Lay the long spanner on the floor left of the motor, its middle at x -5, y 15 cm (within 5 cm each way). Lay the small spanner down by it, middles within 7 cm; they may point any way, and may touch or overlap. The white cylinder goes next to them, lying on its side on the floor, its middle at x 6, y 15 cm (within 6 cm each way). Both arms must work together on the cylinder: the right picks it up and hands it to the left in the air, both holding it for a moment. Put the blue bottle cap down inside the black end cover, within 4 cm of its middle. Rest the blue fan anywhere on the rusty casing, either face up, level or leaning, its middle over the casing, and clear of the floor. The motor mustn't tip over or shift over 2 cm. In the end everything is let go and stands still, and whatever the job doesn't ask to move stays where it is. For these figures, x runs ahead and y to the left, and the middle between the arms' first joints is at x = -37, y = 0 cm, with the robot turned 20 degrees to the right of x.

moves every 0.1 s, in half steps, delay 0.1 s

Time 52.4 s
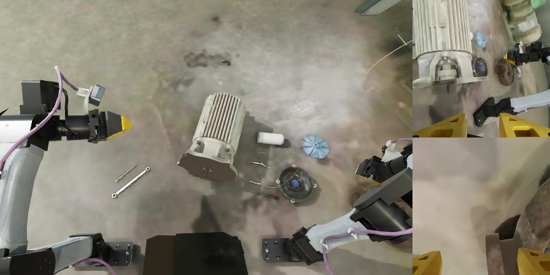C562 R644697315502600509585503448050 L459632330587541528548415478019

R448478565505512488500
R448478567505512488500
R448478565505512488500
R448480567505510488500
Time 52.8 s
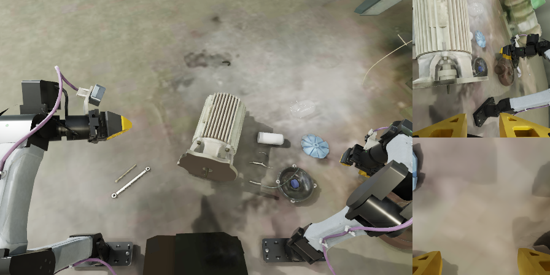C562 R634698326502600509585503447050 L459632330587541528548415478019

R448484567505510490500
R450486569505510490500
R456488567502512492500
R466490564502512492500
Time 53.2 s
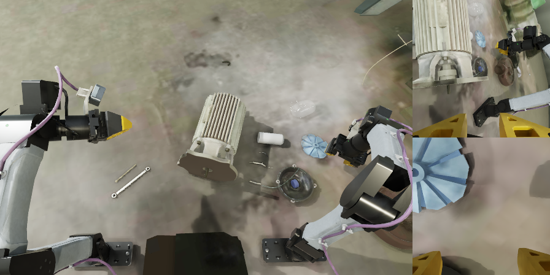C562 R623698335503600509585502448050 L459632330587541528548415478019

R476488557502512492500
R481488545503510490500
R492484534503508490500
R494484530503506490500
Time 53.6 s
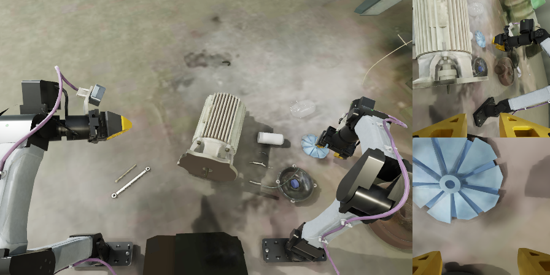C562 R617699342504600509584502446050 L459632330587541528548415478019

R496484530504506492500
R494486532504506492500
R492486530502504492500
R492486532502504492500
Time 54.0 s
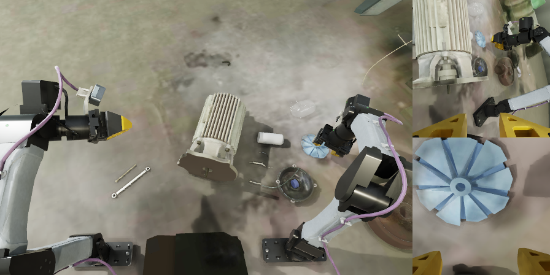C562 R615699344504600509584501445050 L459632330587541528548415478019

R494484532502504492500
R494486530504504492500
R497486524504504492500
R501486520502504492500
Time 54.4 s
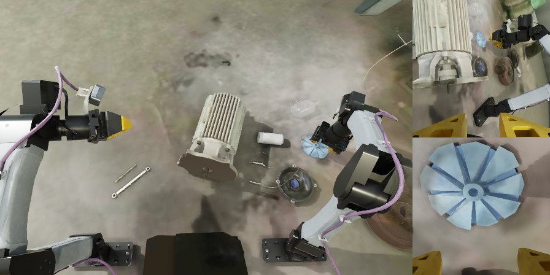C562 R614699347504599509583502445050 L459632330587541528548415478019

R503486516502504492500
R505486514502504492500
R503484516502502492500
R503484514502502492500
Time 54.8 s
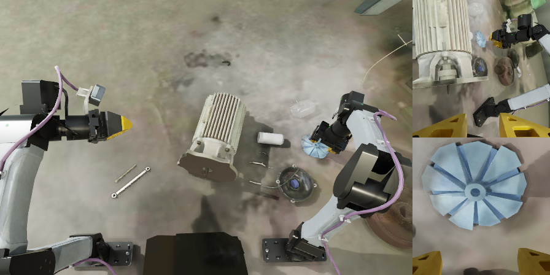C562 R613699347504599509583501444050 L459632330587541528548415478019

R503486512502502492500
R504492506
R504496502
R502496502
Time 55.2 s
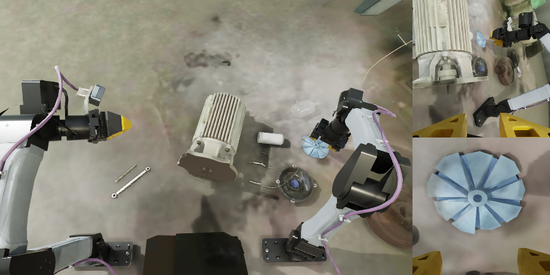C562 R614697349508599510583499444050 L459632330587541528548415478019

hold
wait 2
R504524508
R509548517
R509548515
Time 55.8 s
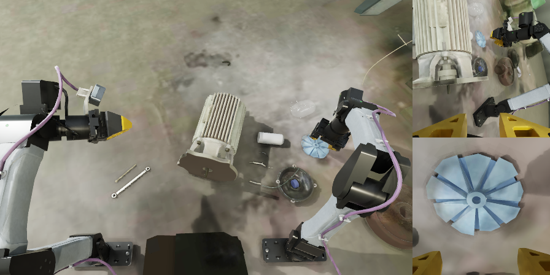C562 R614698349509599510582499443050 L459632330587541528548415478019

R509552515
R509550511
R508542506
R506544500
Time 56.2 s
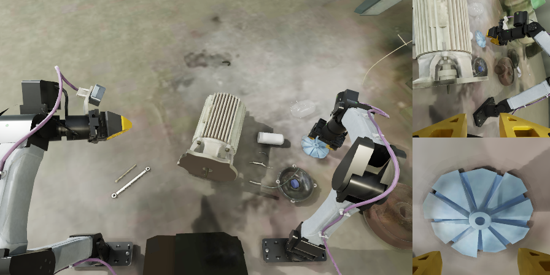C562 R616704353509599511582499443050 L459632330587541528548415478019

R504544496
R502538492
R503538490
R503536488
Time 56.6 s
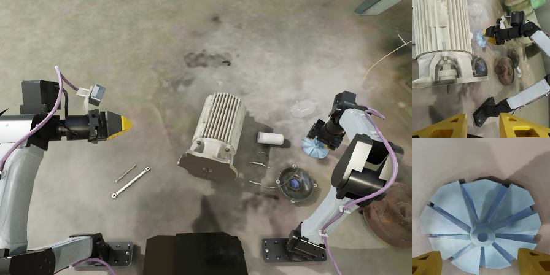C562 R616708354509599512582499443050 L459632330587541528548415478019

R503534488
R501534486
R501534486
R501532486
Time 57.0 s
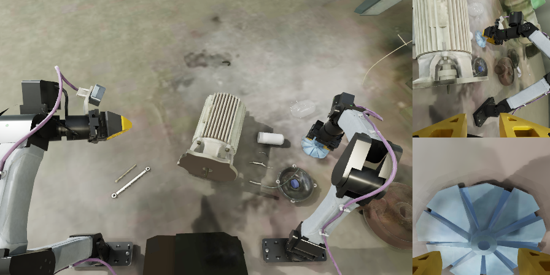C562 R616710355509599512582499443050 L459632330587541528548415478019

R501532486
R501532484
R501532484
R501532484
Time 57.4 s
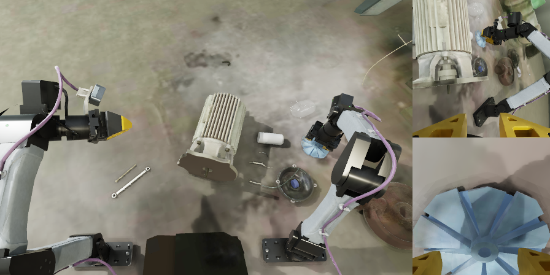C562 R616712355509599512582499443050 L459632330587541528548415478019

R501528484
R501524482
R499522482
R499522482
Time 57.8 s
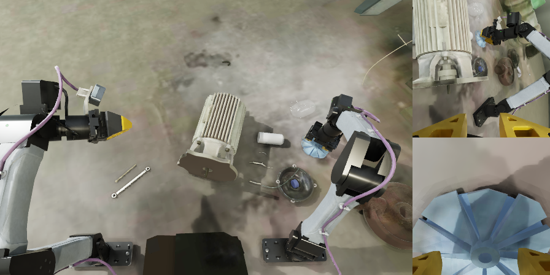C562 R616713355509599512582499443050 L459632330587541528548415478019

R499518484
R500510492
R500504496
R500504496
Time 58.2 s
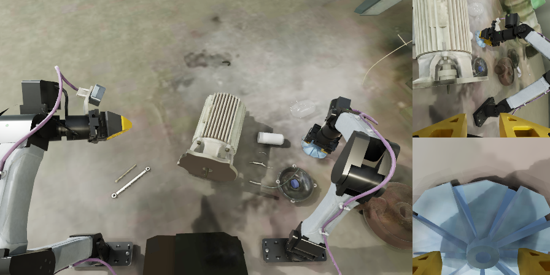C562 R616715354509599510583499444050 L459632330587541528548415478019

R500504496
R502504496
R500504498
R500504498
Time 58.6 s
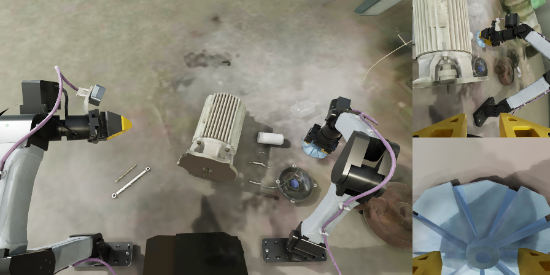C562 R616715354509599510583499444050 L459632330587541528548415478019

R500504496
R500504496
R500504496
R500504496
R500504498500500502495
R500504496500500502495
R500504498500500502490
R498504498500500502490
R496504498500502502490
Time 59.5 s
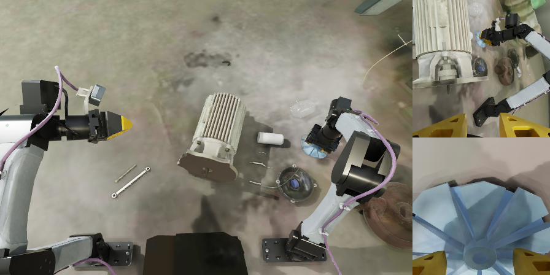C562 R616715354509599511583498445041 L459632330587541528548415478019

R496504498498502504490
R496504496498502504490
R494504496498502504490
R494504496498502504490
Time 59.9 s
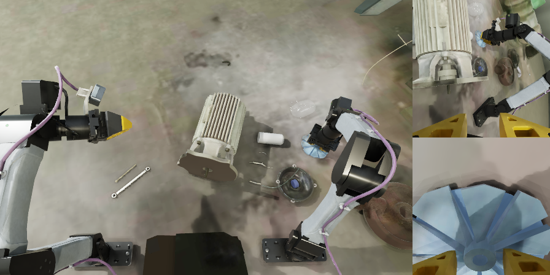C562 R617715354509599511583498445027 L459632330587541528548415478019

R494506494498502504490
R494506494498502504490
R494506494496502504495
R494506494496502504495
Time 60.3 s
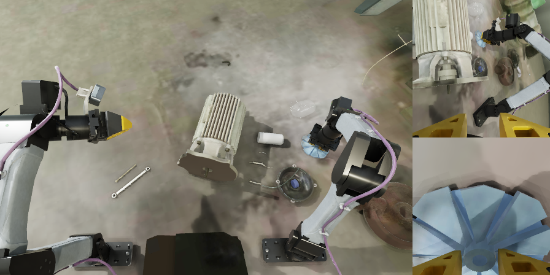C562 R617715354510599511583498445021 L459632330587541528548415478019

R496506494498502504495
R496504496498502502505
R496504496
R496504496
R500470492
R505436488
R524404461
R546374441
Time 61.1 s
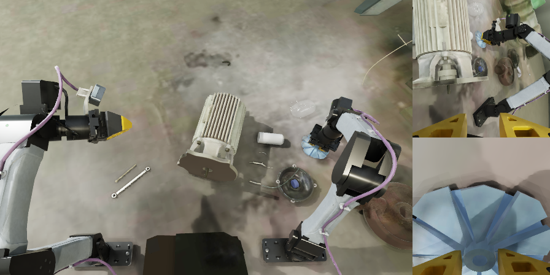C562 R617714352508599509583498444021 L459632330587541528548415478019

R562364442506498496500
R563360452514494493500
R557370459517488491500
R534398476515486491500
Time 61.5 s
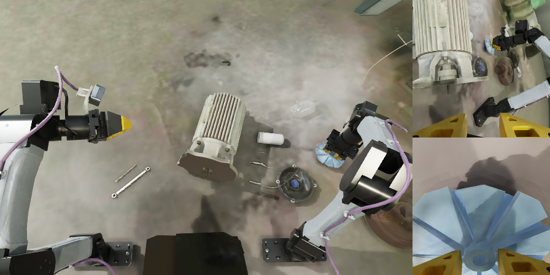C562 R627704339505600504579499439021 L459632330587541528548415478019

R536402474513486491500
R540398470515486489500
R550388461515488489500
R546392473517490487500
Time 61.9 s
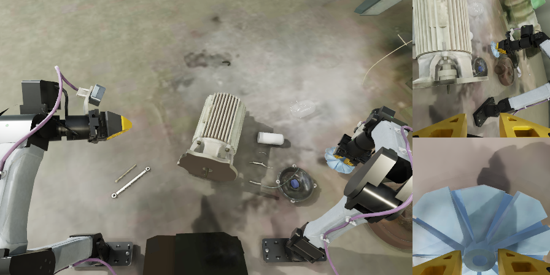C562 R632699331503600503580500440021 L459632330587541528548415478019

R544394473517488487500
R542400467515486487500
R549398455513488487500
R542404467513490485500
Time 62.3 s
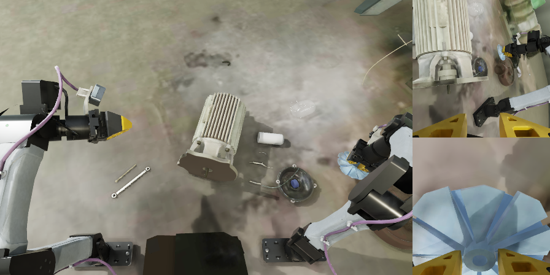C562 R638695325502600504580501440021 L459632330587541528548415478019

R544410465515488485500
R545416461513486485500
R553418449513486485500
R546420463513488483500
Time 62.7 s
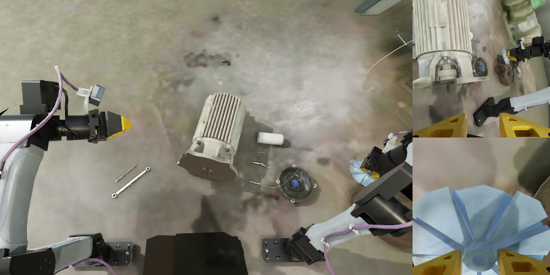C562 R645692317501600504580502439021 L459632330587541528548415478019

R546428463513486483500
R546434461513486483500
R557436453513486483500
R548438463511488483500
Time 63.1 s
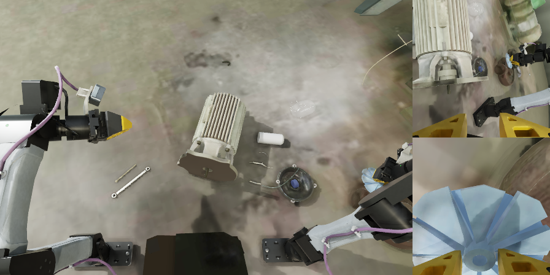C562 R652691308501600506580502439021 L459632330587541528548415478019

R550442465511486483500
R552452463509486485500
R561458456509486487500
R552460463507488486500
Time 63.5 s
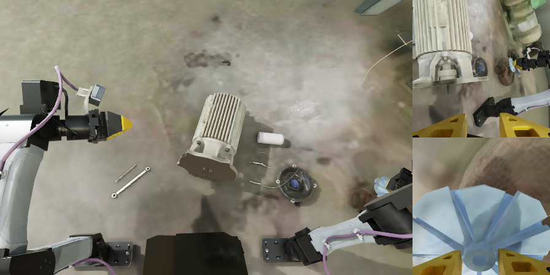C562 R661689298504600508579502439021 L459632330587541528548415478019

R548474465505488488500
R546478469505486488500
R552480467505486488500
R545472479505488486500
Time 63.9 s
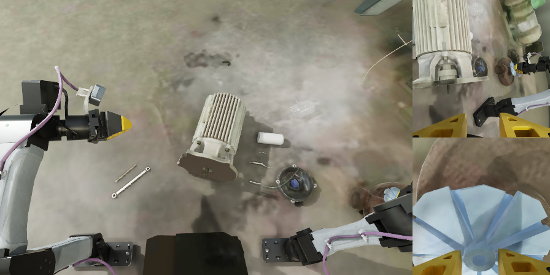C562 R665692291502600508580503440021 L459632330587541528548415478019

R541474488505488484500
R538476498507488482500
R540482498507490482500
R536486500507490482500
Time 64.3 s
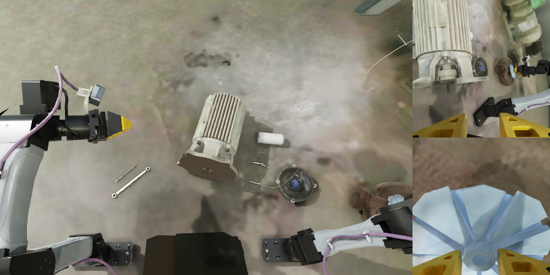C562 R668694287501600508580504441021 L459632330587541528548415478019

R532488502505492484500
R524488507505492484500
R519490509505492486500
R518492507505492488500
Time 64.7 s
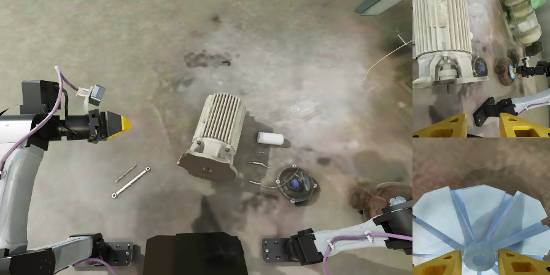C562 R670696286503600509581503441021 L459632330587541528548415478019

R516494507505492488500
R516498507503492488500
R516496507503492488500
R516496507503492488500
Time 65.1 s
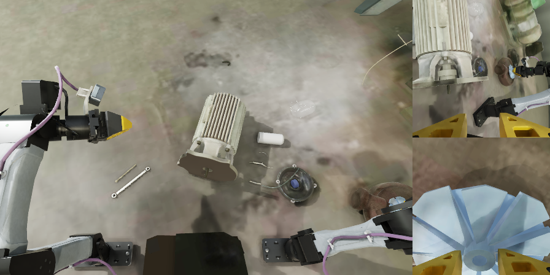C562 R670697286503600509581503441021 L459632330587541528548415478019

R516496507503492490500
R516496507503492490500
R516496507503494490500
R516494507503494490500
R516494507503492490500
R516494507503492490500
R516496507503494490500
R516496507503494490500
R516494507503494490500
R516494507503492490500
R516496507503494490500
R516496507503494490540
R516494507503494490540
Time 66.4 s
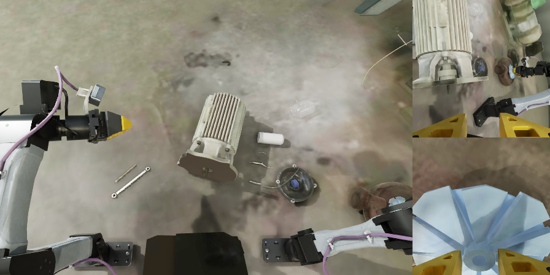C562 R670697286503599510581504441029 L459632330587541528548415478019

R520494505501494488531
R524494499499494486509
R524494499497494486505
R524494499497494486500
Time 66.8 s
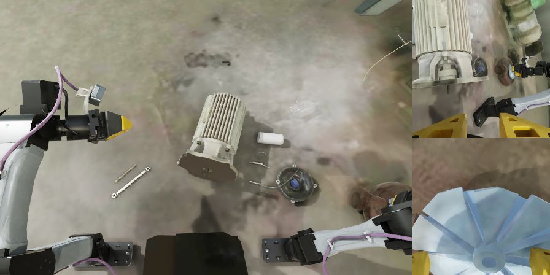C562 R669697287502599512581506442067 L459632330587541528548415478019

R522494499497496486500
R524494499497496486500
R524472499497496488500
R522450499497496488500
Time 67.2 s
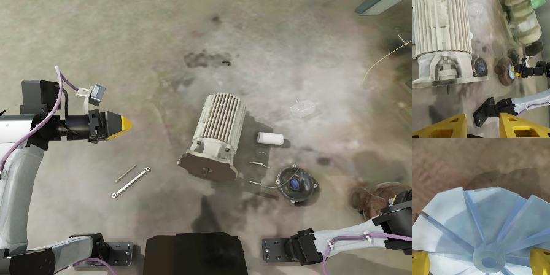C562 R669697287502599512582506442067 L459632330587541528548415478019

R501450518499482488500
R474452536501468488500
R447458549501456490500
R428456564503448490500
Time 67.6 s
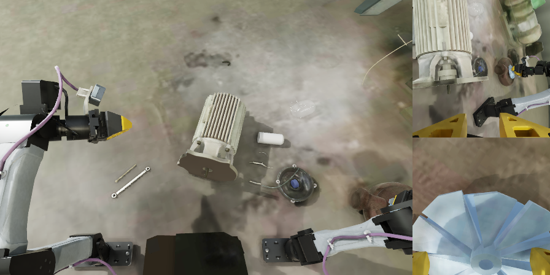C562 R669697288503599511585503447068 L459632330587541528548415478019

R436454556504456492500
R438454556506456492500
R434454556508456495500
R441454550508462495500
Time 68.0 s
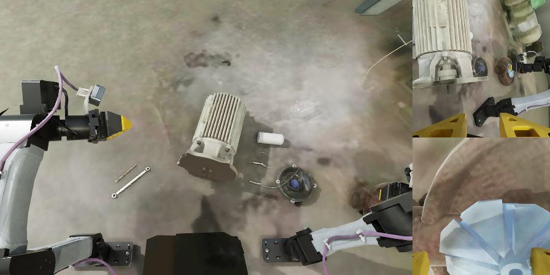C562 R660697295502599510594502467068 L459632330587541528548415478019

R434452556510458495500
R430454556510456497500
R441452546510462495500
R437450554512458495500
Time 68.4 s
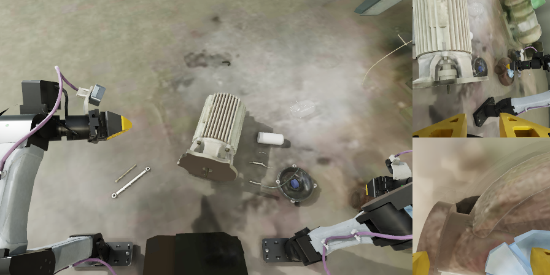C562 R651697302498599511599503486068 L459632330587541528548415478019

R431450554512456495500
R439452548510462495500
R435452552510460497500
R431452552510458497500
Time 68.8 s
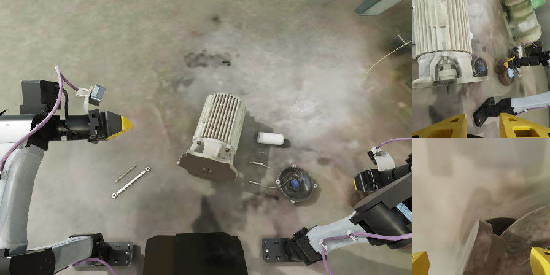C562 R643697310496599511600504505068 L459632330587541528548415478019

R435456542510464497500
R429454546512460499500
R427452548512458499500
R437454542510464499500
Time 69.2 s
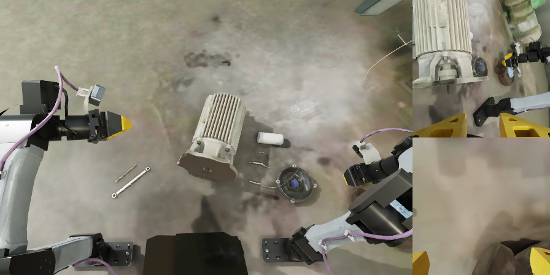C562 R635696316494599511597504523068 L459632330587541528548415478019

R427454546510460499500
R423454545510458501500
R434454538510464501500
R427454540510460501500
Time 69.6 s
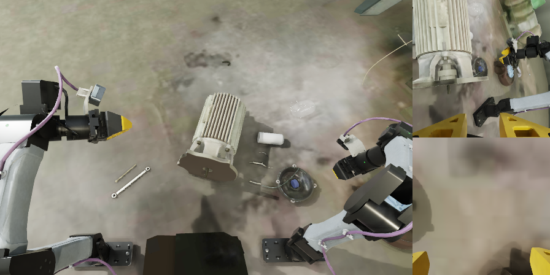C562 R626696324491599511591503542068 L459632330587541528548415478019

R425454541510458501500
R434454536510464501500
R429454542510460503500
R429454546510458503500
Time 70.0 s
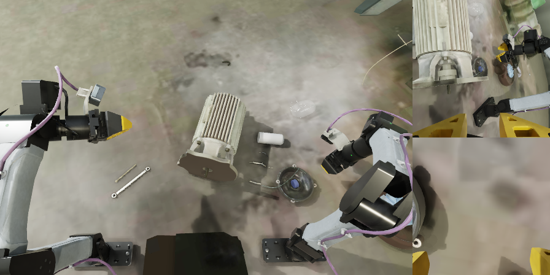C562 R617696330489599510582503558068 L459632330587541528548415478019

R437454542508464502500
R431456548508460504500
R427464546504458506500
R436466536504464506500
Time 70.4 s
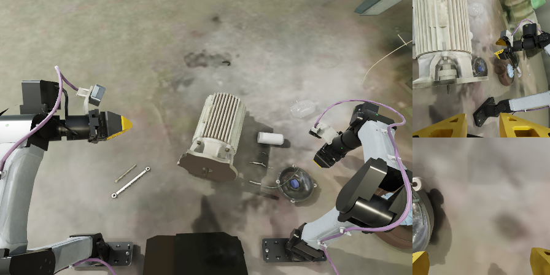C562 R609695337488599511570501572068 L459632330587541528548415478019

R429464540504460506500
R427462542504458506500
R436462538504464504500
R428464538504460506500
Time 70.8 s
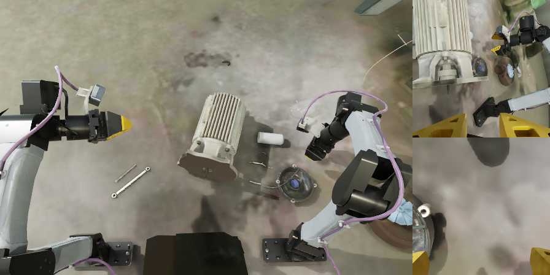C562 R601695344486599509555500584068 L459632330587541528548415478019

R426464537502458506500
R436462532504464506500
R434464530502464506500
R439462522502466506500
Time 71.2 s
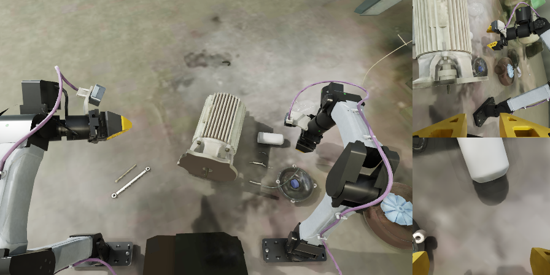C562 R592695351484598507539500592068 L459632330587541528548415478019

R440462526502466506500
R445464517502472506500
R451464509500476506500
R458464505500478506500
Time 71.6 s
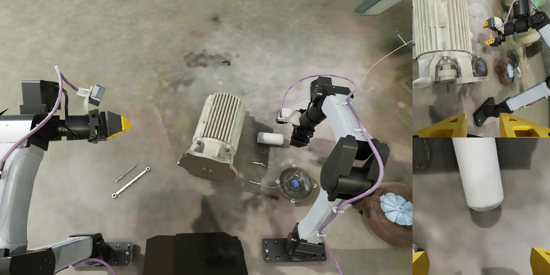C562 R586695356483598505525499597068 L459632330587541528548415478019

R461464508500480506500
R462464506500482506500
R468466500500486508500
R468464498500486508500
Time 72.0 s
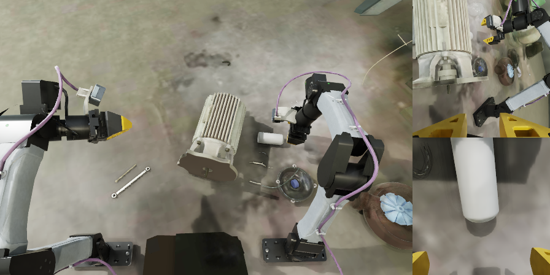C562 R583694359483598504519499598068 L459632330587541528548415478019

R466464500500486506500
R464464504500484506500
R464464500500486506500
R470466496500490506500
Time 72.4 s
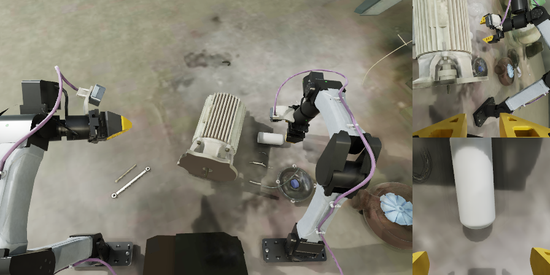C562 R581694360482598504514499599068 L459632330587541528548415478019

R475466490498492506500
R476464493500494506500
R476464493500494506500
R476464493500494506500
